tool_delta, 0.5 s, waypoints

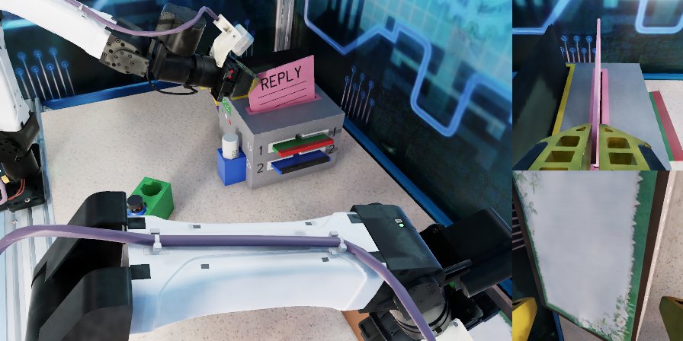R 236 502 261, 46 87 19, -80 49 -34, 91. L 8 439 745, 86 36 37, 40 -1 -92, 2. Camera 658, 2 67 74, 100 -3 0

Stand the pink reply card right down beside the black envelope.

R500500500500500500501 L489501510499488501498
